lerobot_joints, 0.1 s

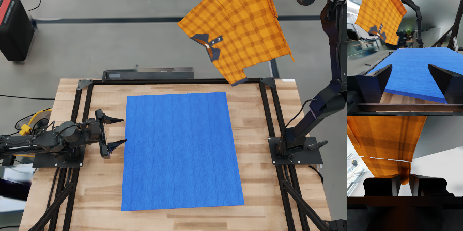R joints -77 94 130 -5 -71 46, 266 -231 647, 7 98 16, -96 2 28, 12. L joints 6 7 0 2 -8 4, 49 215 171, 24 -97 -10, -97 -23 -8, 80. Camera -305 13 1019, 44 0 -90, -1 -100 -1
{"right_j1.pos": -77.1, "right_j2.pos": 94.4, "right_j3.pos": 129.7, "right_j4.pos": -5.2, "right_j5.pos": -71.0, "right_j6.pos": 45.8, "right_grip.pos": 15, "left_j1.pos": 5.8, "left_j2.pos": 6.7, "left_j3.pos": -0.1, "left_j4.pos": 1.9, "left_j5.pos": -8.4, "left_j6.pos": 3.9, "left_grip.pos": 100}

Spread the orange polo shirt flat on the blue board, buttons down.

{"right_j1.pos": -77.4, "right_j2.pos": 94.5, "right_j3.pos": 129.9, "right_j4.pos": -2.6, "right_j5.pos": -70.3, "right_j6.pos": 47.7, "right_grip.pos": 0, "left_j1.pos": 5.8, "left_j2.pos": 6.7, "left_j3.pos": -0.1, "left_j4.pos": 1.9, "left_j5.pos": -8.4, "left_j6.pos": 3.9, "left_grip.pos": 100}
